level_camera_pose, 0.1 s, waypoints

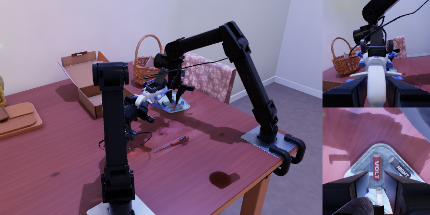R 56 597 1096, 0 100 0, -92 0 38, 24. L -60 502 932, 52 -6 85, 84 23 -49, 24. Camera 633, 0 50 87, 100 0 0
R514649524500600500408500538024 L485626483552494585584523451024

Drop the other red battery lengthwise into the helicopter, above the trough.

R514652524500600500407500537025 L485626483552494585584524451000
